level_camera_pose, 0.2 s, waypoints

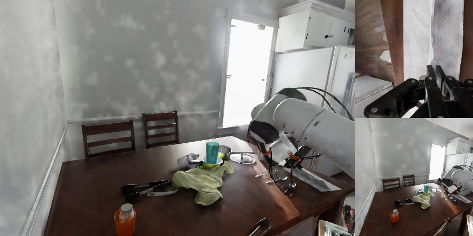R 759 505 1012, 70 70 14, -69 71 -15, 9. Camera 574, 1 21 98, 100 -3 0
R690626503570570514431571485009

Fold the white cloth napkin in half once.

R690627503569571514431570484000
